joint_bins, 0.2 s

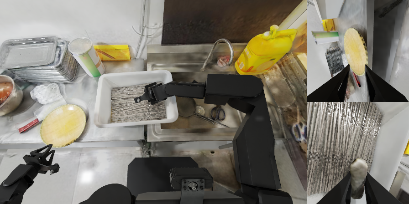R joints -94 7 107 -83 -53 22 46, 489 113 95, 40 35 -85, 78 34 52, 23. L joints 44 -116 -103 103 -4 24 19, 200 578 76, 81 -11 -57, -57 6 -82, 38. Camera 128 90 750, 43 -1 -90, -1 -100 1

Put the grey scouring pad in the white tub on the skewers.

129 126 134 129 128 124 124 0 128 130 126 127 128 130 127 98
